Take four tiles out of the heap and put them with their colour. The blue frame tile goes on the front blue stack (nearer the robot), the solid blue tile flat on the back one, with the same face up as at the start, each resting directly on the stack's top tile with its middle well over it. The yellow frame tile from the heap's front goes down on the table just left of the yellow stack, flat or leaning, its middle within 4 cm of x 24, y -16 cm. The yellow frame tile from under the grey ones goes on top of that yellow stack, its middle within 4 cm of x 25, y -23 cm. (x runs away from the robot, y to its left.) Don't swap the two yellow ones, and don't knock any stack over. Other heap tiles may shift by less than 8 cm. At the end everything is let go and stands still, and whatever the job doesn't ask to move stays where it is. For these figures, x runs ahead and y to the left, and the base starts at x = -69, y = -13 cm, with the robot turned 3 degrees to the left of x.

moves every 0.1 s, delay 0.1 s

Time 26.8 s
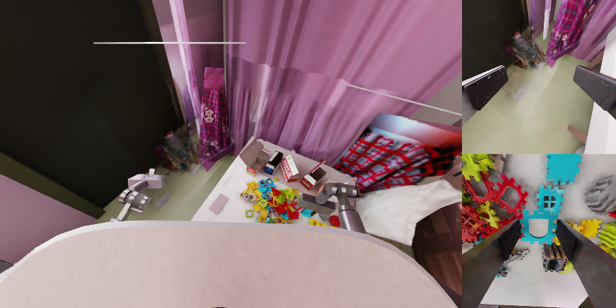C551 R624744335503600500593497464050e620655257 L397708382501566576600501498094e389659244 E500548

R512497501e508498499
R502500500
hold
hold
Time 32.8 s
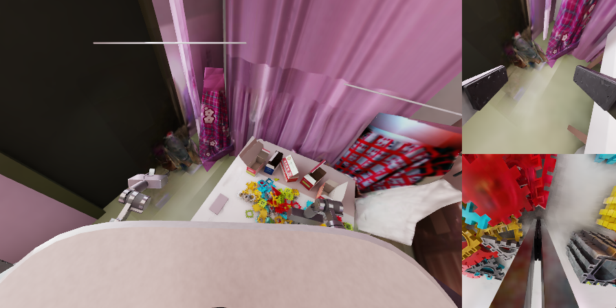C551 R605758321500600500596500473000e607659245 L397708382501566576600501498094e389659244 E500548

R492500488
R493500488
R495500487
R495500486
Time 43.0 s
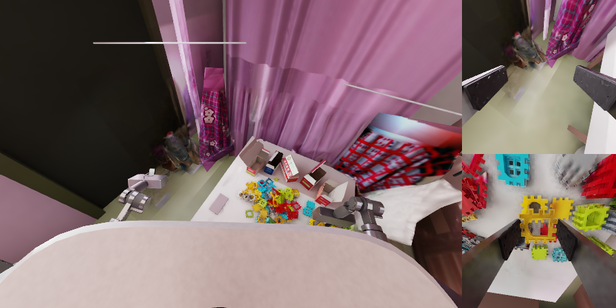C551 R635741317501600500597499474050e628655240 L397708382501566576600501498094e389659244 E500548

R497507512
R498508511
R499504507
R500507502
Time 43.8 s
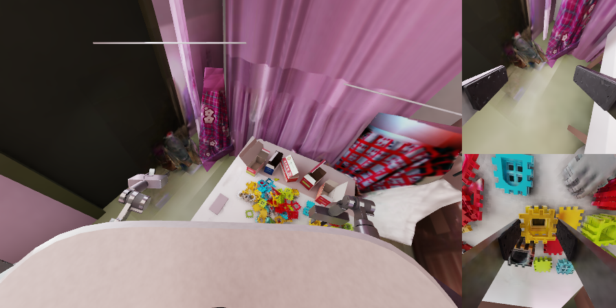C551 R634749321501600500597499474050e626655245 L397708382501566576600501498094e389659244 E500548

R500504500
R500502500500499500514
R500501500500499500513
hold
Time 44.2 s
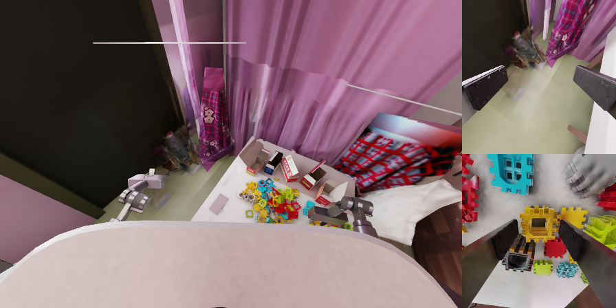C551 R633750321501600500597499475061e625655245 L397708382501566576600501498094e389659244 E500548

hold
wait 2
R501494500
R501488500
R501487499
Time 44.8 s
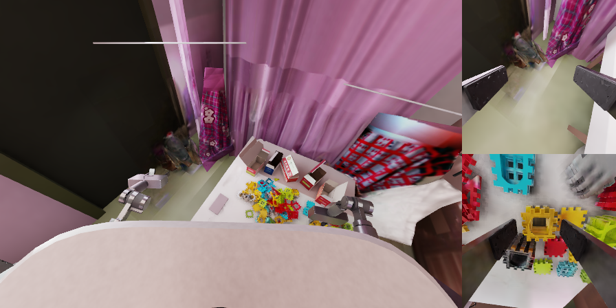C551 R633749321501600500597499476063e626655245 L397708382501566576600501498094e389659244 E500548

R501487499
R501486499
R501486499
R501487499
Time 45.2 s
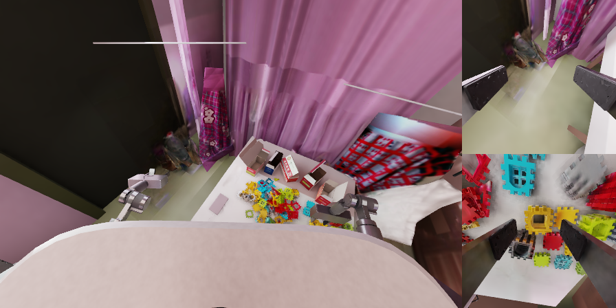C551 R634743321501600500597499476063e627655244 L397708382501566576600501498094e389659244 E500548

R501489499
R501494500
R500499500
hold
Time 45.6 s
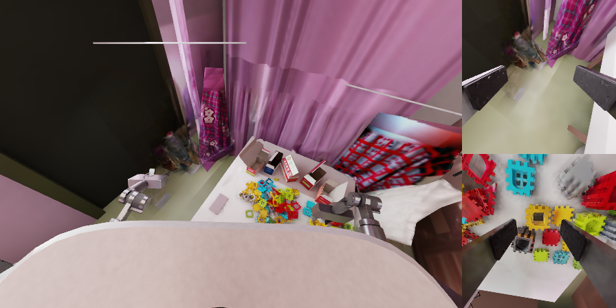C551 R634739321501600500597499476063e627655243 L397708382501566576600501498094e389659244 E500548

hold
R498501500500502500500e499501500
R493502501500505500500e494502501
R487503502499508501500e488503503
R479505502499512501500e483504506
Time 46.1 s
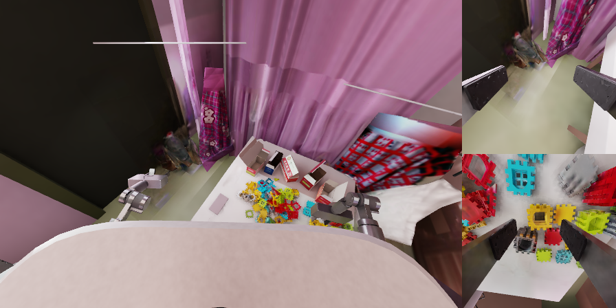C551 R632740321501600499596499470063e626655244 L397708382501566576600501498094e389659244 E500548

R472506503498515501500e478505507
R467506503498517501500e473505509
R462506503498520501500e470504509
R459505503497521501500e468503511
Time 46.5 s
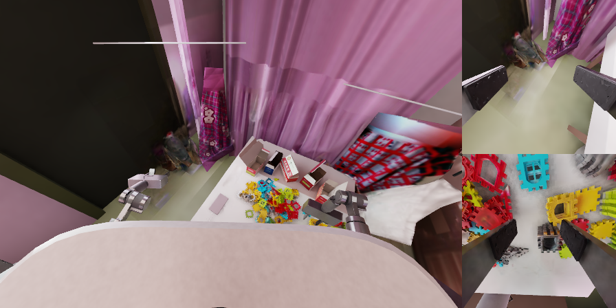C551 R620742323499600497585499447063e616657247 L397708382501566576600501498094e389659244 E500548

R457504503496521501500e467502512
R456503503496521500500e466501511
R455501503497521500500e465500509
R457499502497520500500e466499508
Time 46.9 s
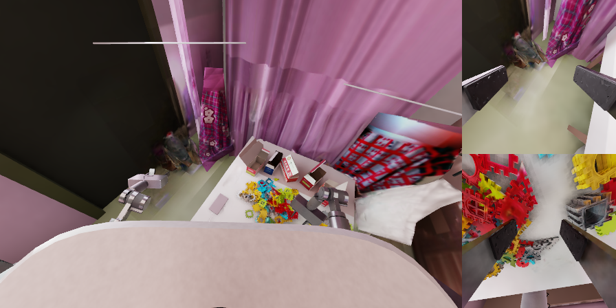C551 R602744324497600492562496422063e602658252 L397708382501566576600501498094e389659244 E500548

R459498501497518499500e469498508
R462497501497517499500e472497507
R467497500497514500500e475496506
R473497500498511500500e479497505
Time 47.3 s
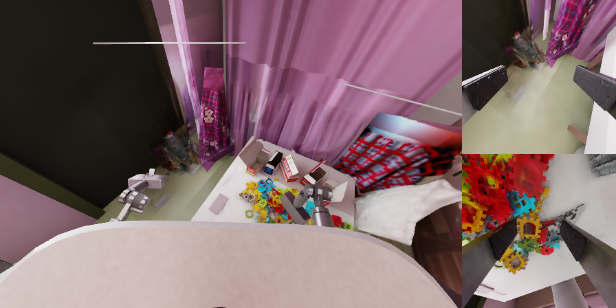C551 R586743325495599489538492408063e590657256 L397708382501566576600501498094e389659244 E500548

R479498500498508499500e485497503
R488499500499505500500e492498502
R496499500e497500500
hold
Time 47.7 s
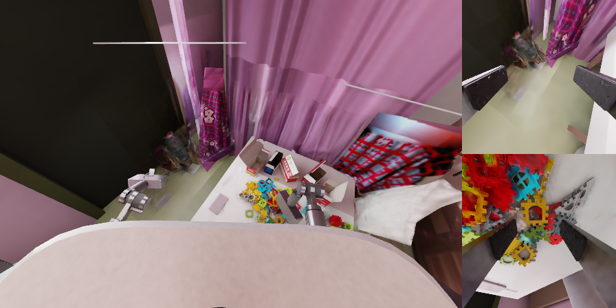C551 R579742325494599487528490405063e584656257 L397708382501566576600501498094e389659244 E500548

hold
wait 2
R501506500501499499500
R502512501503499499500
R503514501503499499500
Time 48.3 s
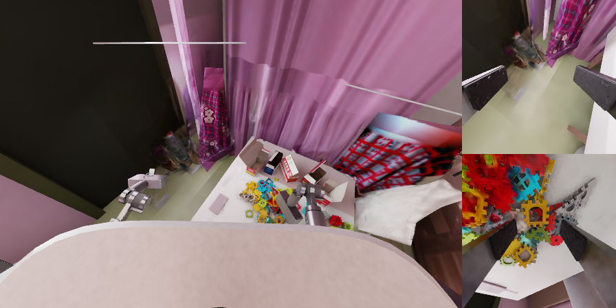C551 R579744326495599489528491404063e584656256 L397708382501566576600501498094e389659244 E500548

R503514501503499499500
R502513501503499499500
R502513500503499499500
R502511501503499499500
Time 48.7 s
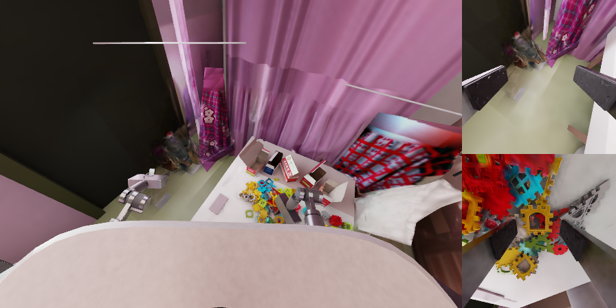C551 R580749326497600493529495404063e584657254 L397708382501566576600501498094e389659244 E500548

R501509502
R501509502
R500507501
R500504501
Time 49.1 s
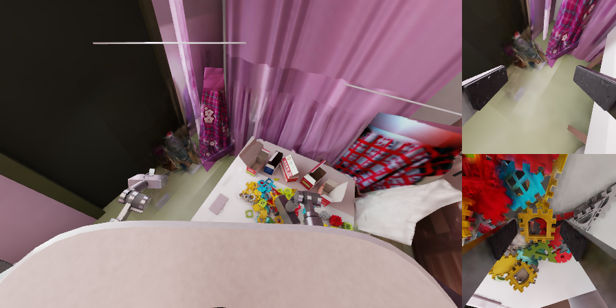C551 R580754326497600495529496405063e585657253 L397708382501566576600501498094e389659244 E500548

R500502501500500500481
R500500500500500500482
R500500500500500500494
R500500500500500500495
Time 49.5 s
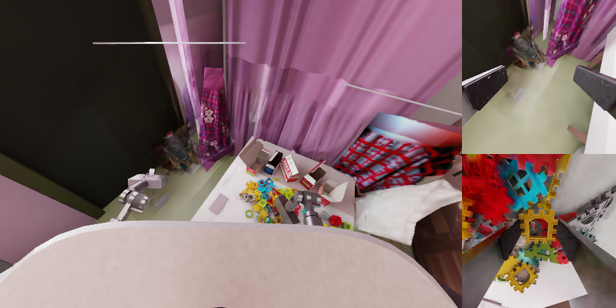C551 R580754327497600495530496405050e585657254 L397708382501566576600501498094e389659244 E500548

R500500500500500500495
R500494499500500500505
R500488499
R499487498
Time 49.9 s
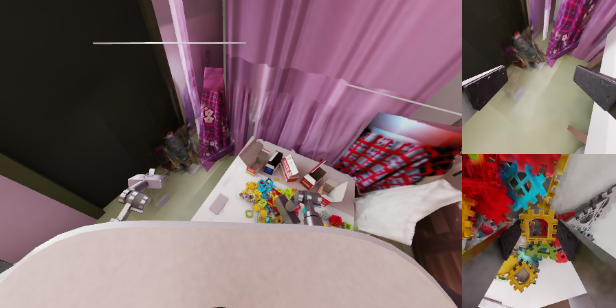C551 R581752327497600495530496405050e585657253 L397708382501566576600501498094e389659244 E500548

R499487498
R498487498
R499488499
R499494499
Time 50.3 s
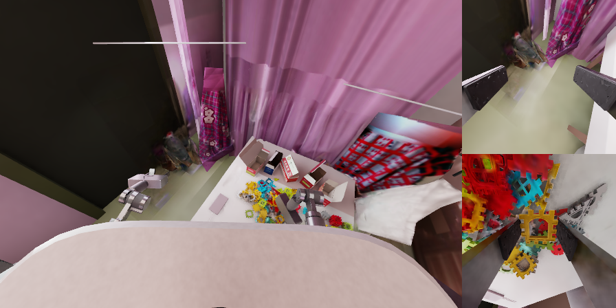C551 R580747326497600495529496404050e584657252 L397708382501566576600501498094e389659244 E500548

hold
hold
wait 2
R511500502500505500500e503500502
R537499505500520499500e511501502
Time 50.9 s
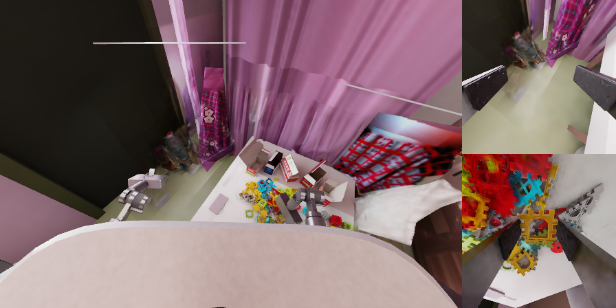C551 R581746326497600496528497404050e585657251 L397708382501566576600501498094e389659244 E500548

R566498506501536497500e520502501
R581497504502542497500e524502500
R576495501502537497500e523501500
R551496499502524498500e515501500
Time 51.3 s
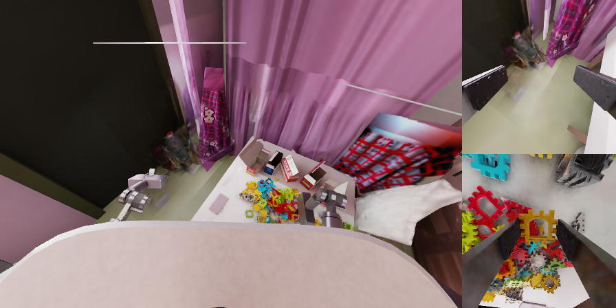C551 R608744327499600498477498403050e591658252 L397708382501566576600501498094e389659244 E500548

R520498499501509499500e506500500
R503500499
hold
hold
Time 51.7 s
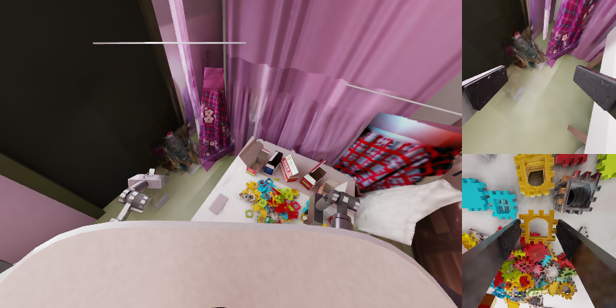C551 R618744326501600499463500407050e595658251 L397708382501566576600501498094e389659244 E500548

hold
R501506499
R502512498
R501513498
R501513497
R501512497
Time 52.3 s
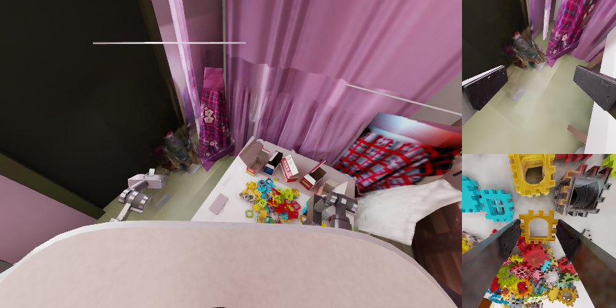C551 R618748325501600500463500407050e595658251 L397708382501566576600501498094e389659244 E500548

R501513499
R501513501
R501514501
R501513503
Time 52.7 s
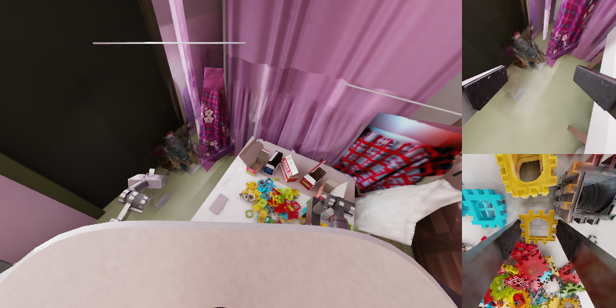C551 R618754325501600499463499407050e596658251 L397708382501566576600501498094e389659244 E500548

R500509502
R500505501
R500503500
R500502500500500500514
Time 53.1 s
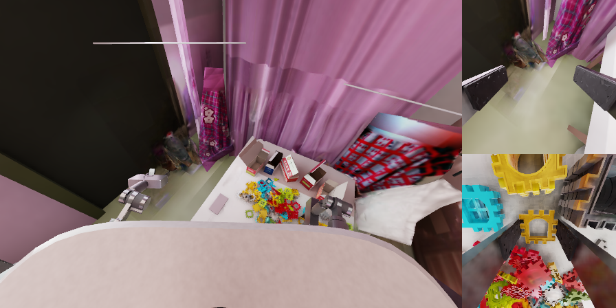C551 R618757325500600499463500407050e596657253 L397708382501566576600501498094e389659244 E500548

R500501500500500500507
hold
hold
hold
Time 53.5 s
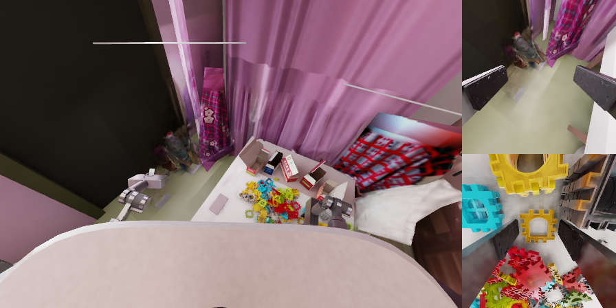C551 R618758325500600499463499407058e596657253 L397708382501566576600501498094e389659244 E500548

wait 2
R500494500
R499488499
R499487498
R499487499
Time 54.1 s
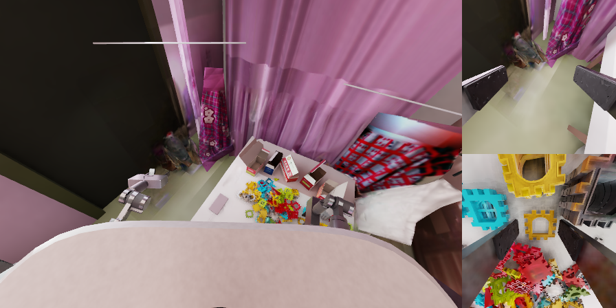C551 R619754326501600500463500407058e596658252 L397708382501566576600501498094e389659244 E500548

R499487499
R498487498
R498486498
R499490499
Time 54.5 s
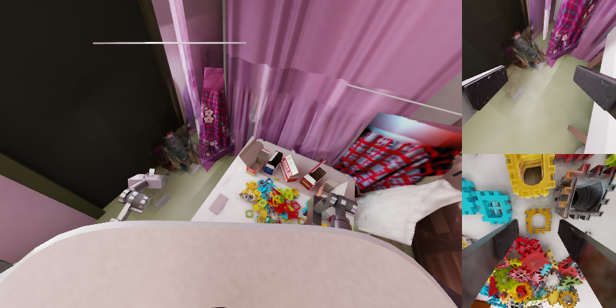C551 R618748325501600500463500407058e595658251 L397708382501566576600501498094e389659244 E500548

R500496500
hold
hold
hold
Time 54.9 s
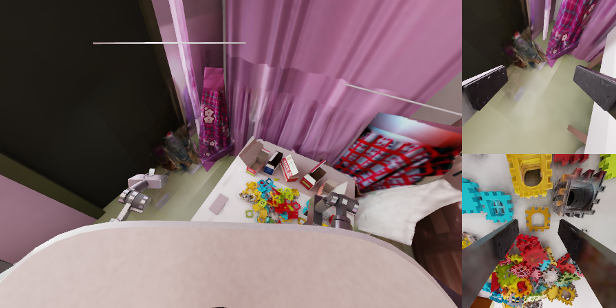C551 R618747325501600500463500407058e595658250 L397708382501566576600501498094e389659244 E500548

R499495498e499500498
R496481492e498501491
R492465484e496502483
R488456477e495502478
R486455474e495502477
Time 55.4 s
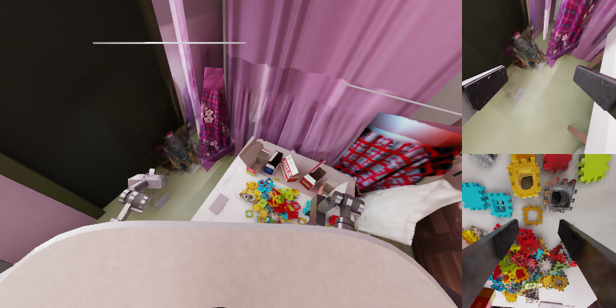C551 R615735320501600500463500407058e594658245 L397708382501566576600501498094e389659244 E500548

R486461475e496501480
R490476483e498501487
R495492493e499500495
R499499498
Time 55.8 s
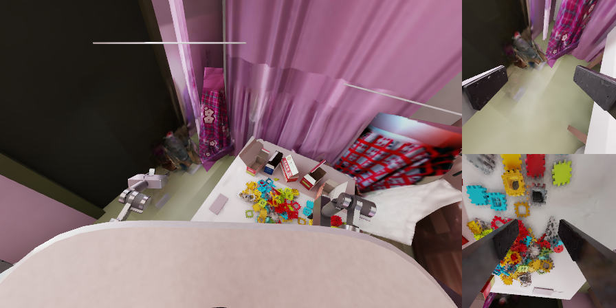C551 R610722312501600500463500407058e592659238 L397708382501566576600501498094e389659244 E500548

hold
hold
hold
hold
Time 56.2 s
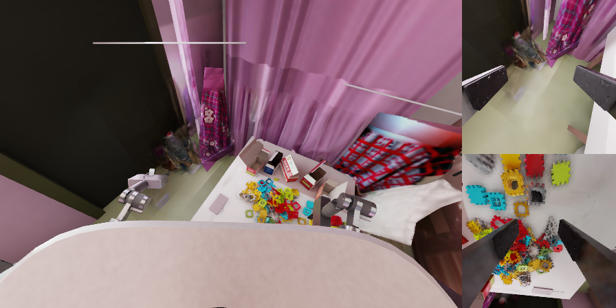C551 R610722312501600500463500407058e592659238 L397708382501566576600501498094e389659244 E500548

hold
hold
hold
hold
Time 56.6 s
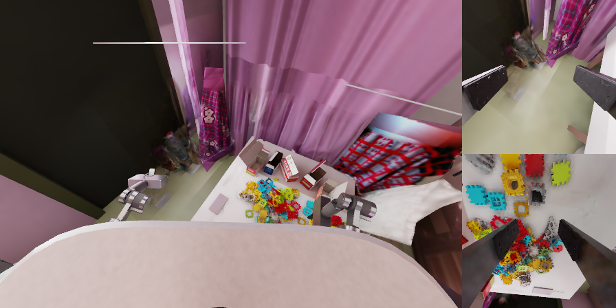C551 R610722312501600500463500407058e592659238 L397708382501566576600501498094e389659244 E500548

hold
hold
hold
hold
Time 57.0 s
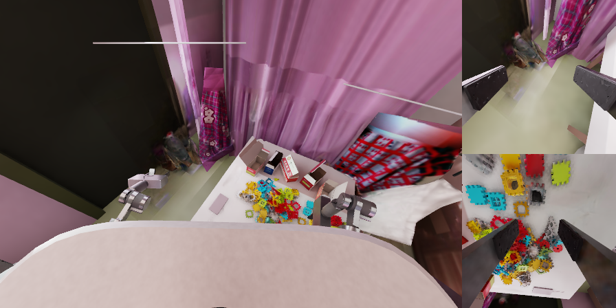C551 R610722312501600499463500407058e592659238 L397708382501566576600501498094e389659244 E500548

hold
hold
hold
hold
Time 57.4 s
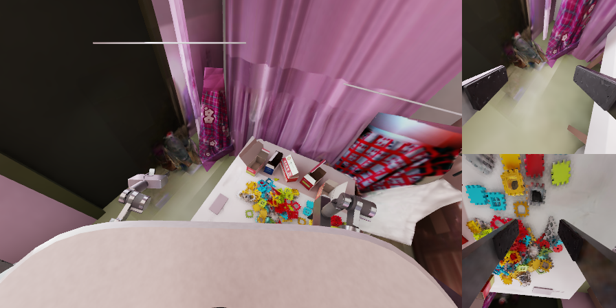C551 R610722312501600499463500407058e592659238 L397708382501566576600501498094e389659244 E500548

done
